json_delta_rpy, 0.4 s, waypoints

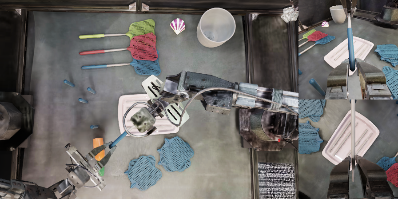R 40 -54 166, -18 22 -96, 77 64 0, 7. L -76 81 128, 62 -73 -26, -76 -65 0, 11. Camera 0 -9 854, 10 -4 -99, 1 -100 4

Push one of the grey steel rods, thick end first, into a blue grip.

{"right": {"position": {"x": 0.3, "y": -0.1, "z": 0.0}, "rotation": {"roll": -0.1, "pitch": 0.0, "yaw": 0.0}, "grip": 0.00}, "left": {"position": {"x": 0.6, "y": 0.1, "z": 4.4}, "rotation": {"roll": 1.5, "pitch": 1.4, "yaw": -0.2}, "grip": 0.00}}
